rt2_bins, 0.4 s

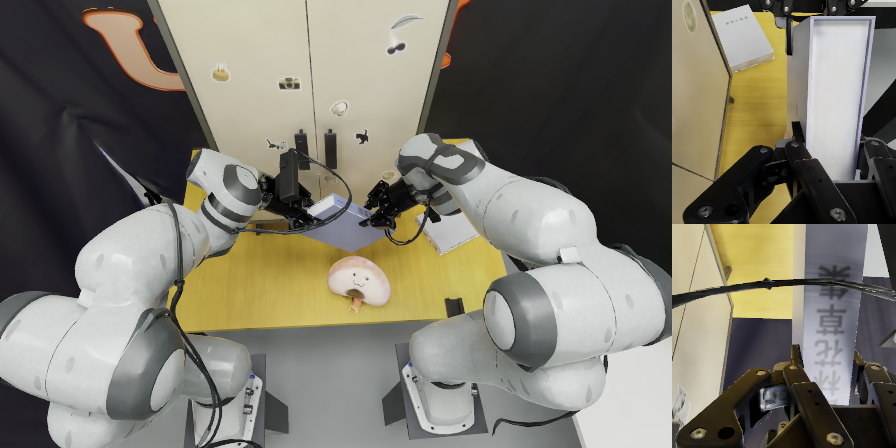R 363 -109 412, 0 70 -71, -100 -1 0, 35. L 361 9 440, 0 -71 -70, -100 0 0, 35. Camera -154 -5 1313, 49 -3 -87, -7 -100 -1

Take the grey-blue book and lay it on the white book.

0 127 129 128 128 128 128 255 128 128 129 128 128 128 37
